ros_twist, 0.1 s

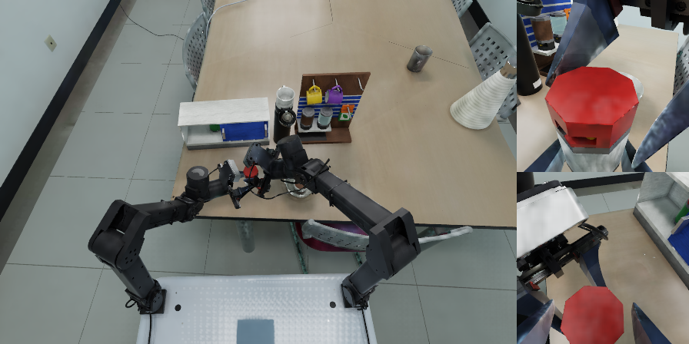R 349 -5 172, 31 76 -58, 93 -37 1, 63. L 347 1 121, 37 -90 -22, -93 -38 0, 44. Camera -88 -31 921, 50 0 -87, -3 -100 -2

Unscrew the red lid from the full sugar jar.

right_twist: {linear: {x: 0.000, y: 0.000, z: 0.000}, angular: {x: 0.00, y: 0.00, z: 0.00}}
right_gripper: {position: 0.032}
left_twist: {linear: {x: 0.000, y: 0.000, z: 0.000}, angular: {x: 0.00, y: 0.00, z: 0.00}}
left_gripper: {position: 0.032}
